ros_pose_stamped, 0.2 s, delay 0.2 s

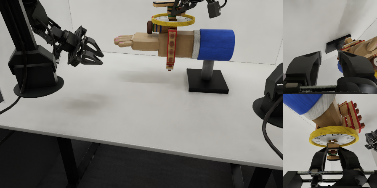R 461 -23 305, 29 64 -71, -91 42 1, 30. L 244 224 178, 45 -63 -64, 88 18 44, 29. Camera -451 -73 476, 84 17 -52, 20 -98 0
right_pose: {position: {x: 0.4608, y: -0.0230, z: 0.3053}, orientation: {x: -0.495, y: 0.780, z: 0.208, w: 0.320}}
right_gripper: {position: 0.0304}
left_pose: {position: {x: 0.2442, y: 0.2244, z: 0.1776}, orientation: {x: 0.635, y: 0.644, z: -0.071, w: 0.420}}
left_gripper: {position: 0.0295}

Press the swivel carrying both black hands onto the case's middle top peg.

right_pose: {position: {x: 0.4576, y: -0.0265, z: 0.3004}, orientation: {x: -0.492, y: 0.782, z: 0.206, w: 0.322}}
right_gripper: {position: 0.0000}
left_pose: {position: {x: 0.2441, y: 0.2244, z: 0.1775}, orientation: {x: 0.635, y: 0.645, z: -0.071, w: 0.420}}
left_gripper: {position: 0.0303}
